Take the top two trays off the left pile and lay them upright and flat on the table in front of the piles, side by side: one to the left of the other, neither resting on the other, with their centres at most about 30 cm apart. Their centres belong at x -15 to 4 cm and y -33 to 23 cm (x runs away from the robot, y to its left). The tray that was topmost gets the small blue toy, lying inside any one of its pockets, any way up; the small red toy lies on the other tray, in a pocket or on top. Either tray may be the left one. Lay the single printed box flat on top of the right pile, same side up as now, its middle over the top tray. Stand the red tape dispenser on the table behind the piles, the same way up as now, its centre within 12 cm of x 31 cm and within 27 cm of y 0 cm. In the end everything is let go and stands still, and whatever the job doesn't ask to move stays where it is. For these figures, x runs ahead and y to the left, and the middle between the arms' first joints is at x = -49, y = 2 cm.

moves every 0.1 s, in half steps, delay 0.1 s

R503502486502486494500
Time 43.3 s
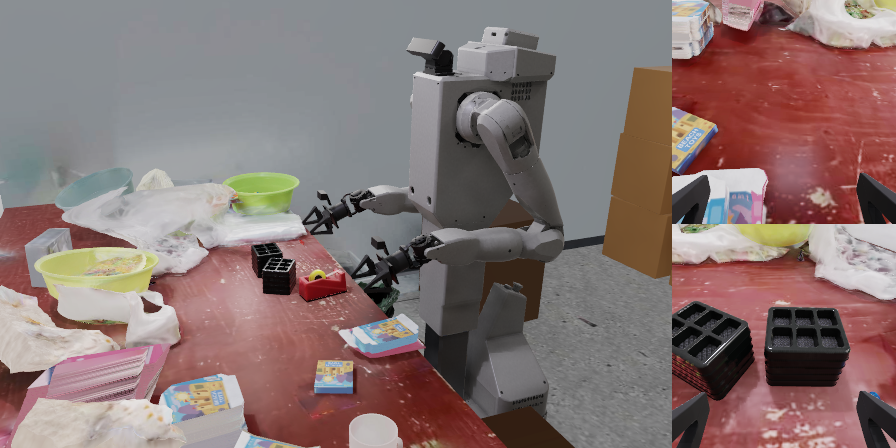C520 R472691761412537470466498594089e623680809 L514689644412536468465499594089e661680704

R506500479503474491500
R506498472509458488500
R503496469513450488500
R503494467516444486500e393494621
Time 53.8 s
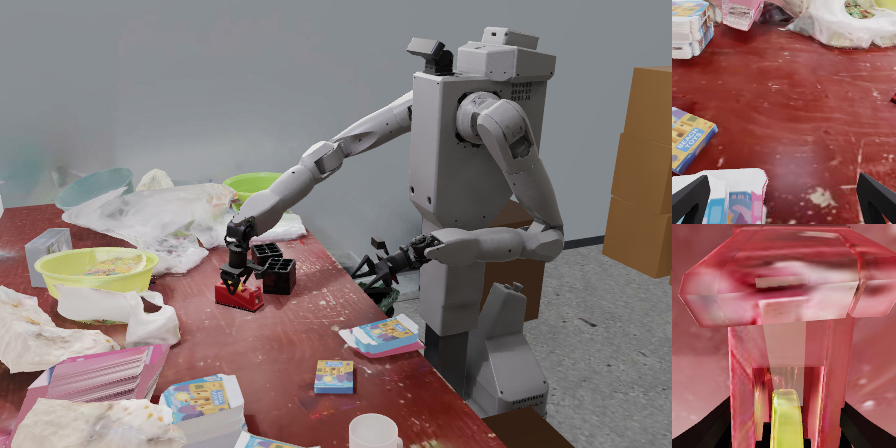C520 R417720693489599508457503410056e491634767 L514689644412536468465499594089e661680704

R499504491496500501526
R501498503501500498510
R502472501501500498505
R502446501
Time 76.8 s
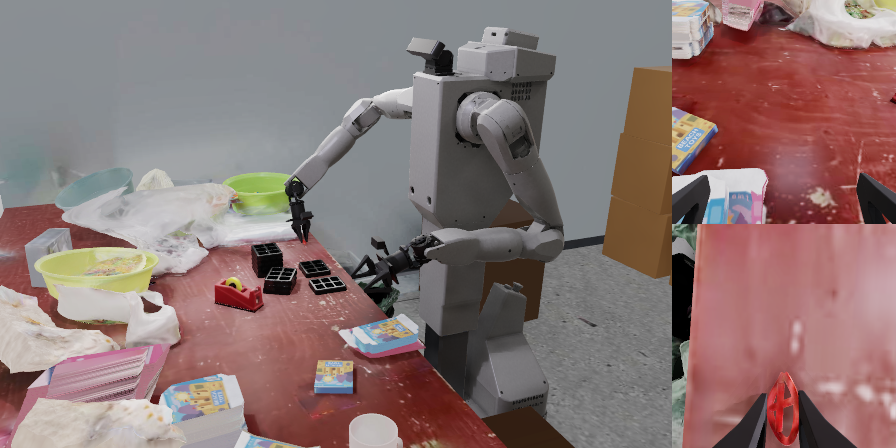C520 R466730824519591462408503460018e533613881 L514689644412536468465499594089e661680704

R486504493498504506495
R486504493498504506495
R486478491498504506506
R486452491498504506500
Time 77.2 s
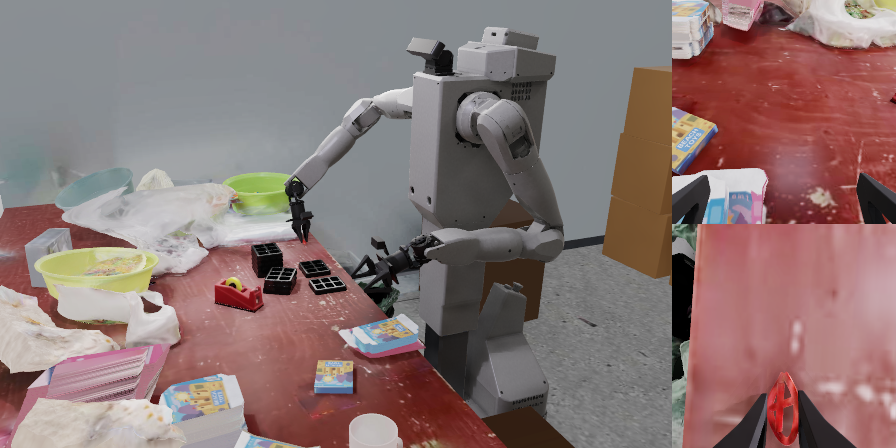C520 R466730824519591462408503460018e533612881 L514689644412536468465499594089e661680704

R500438466
R505430446
R511444404
R523462378
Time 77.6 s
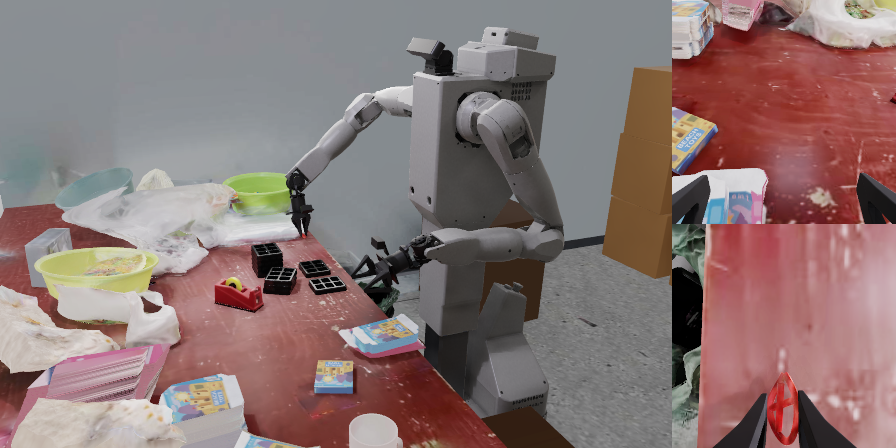C520 R466719817516591462407501462018e534608882 L514689644412536468465499594089e661680704

R527476361
R531486356
R528496357
R526500356e475574457
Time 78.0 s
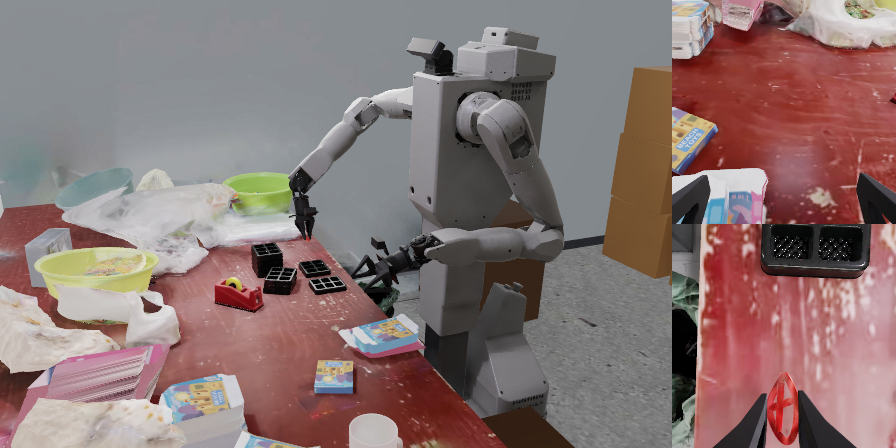C520 R472715792517591463407502462018e531614879 L514689644412536468465499594089e661680704

R522510361e476582449
R533524363
R537546403
R524548434
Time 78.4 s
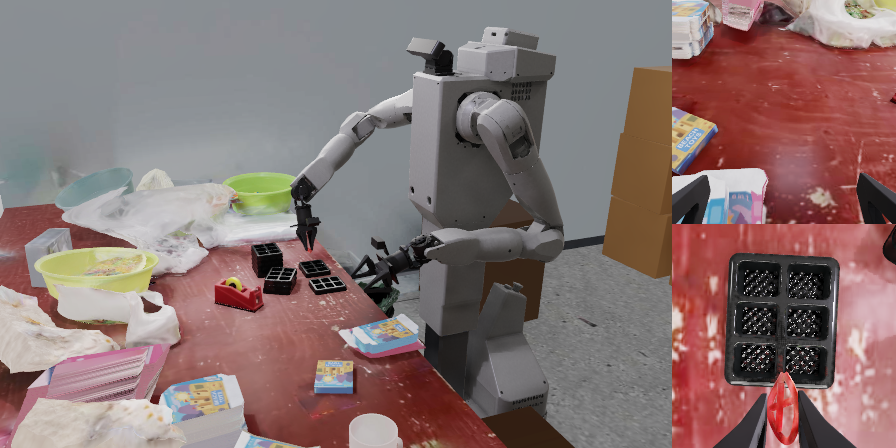C520 R476717766516591462408500462018e526626870 L514689644412536468465499594089e661680704

R504528472
R492512497
R493500502
R493500502
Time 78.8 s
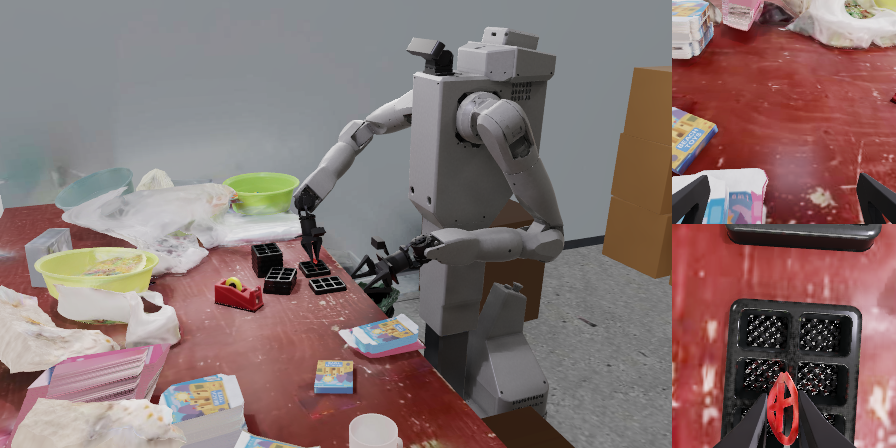C520 R479722760518590461408501461018e524633865 L514689644412536468465499594089e661680704

R495500502
hold
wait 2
R494508504
R490514509
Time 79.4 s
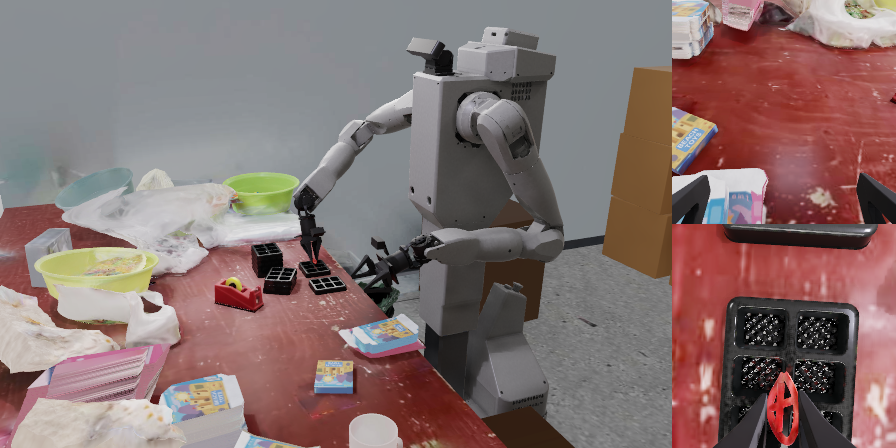C520 R478723760517591461408501461018e524633865 L514689644412536468465499594089e661680704

R495518507
R502516501
R503508497
R504504495
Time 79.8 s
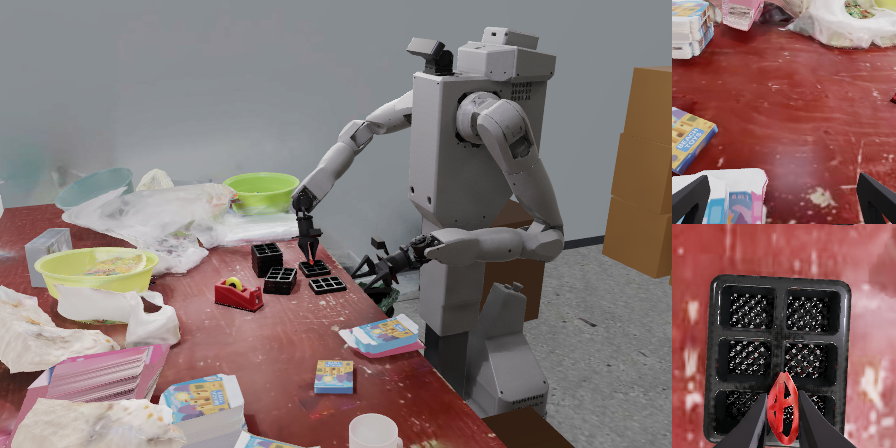C520 R476724762516591462407500462018e524633865 L514689644412536468465499594089e661680704

R506502496
R506502496
R506502496
R506502496
R506502496
R503502497
hold
